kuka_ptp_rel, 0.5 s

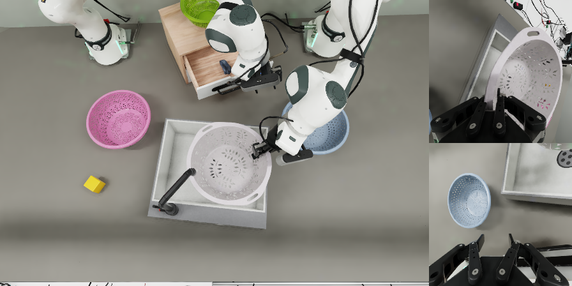R joints 63 37 2 -87 7 141 58, 321 192 182, 5 31 -95, 5 -95 -31, 65. L joints -28 22 -2 -113 -38 151 -18, 585 142 179, 15 -44 -88, 28 -84 47, 15. Camera 843 23 1026, -34 -3 -94, 1 100 -4

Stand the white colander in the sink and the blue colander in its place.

R: PTP_REL {A1 1.16, A2 -7.12, A3 0.59, A4 -5.28, A5 -2.74, A6 -7.09, A7 -3.62}
R: GRIP(64.5)
L: PTP_REL {A1 -2.87, A2 3.41, A3 -0.94, A4 0.61, A5 -0.38, A6 4.45, A7 -2.74}
L: GRIP(0.0)
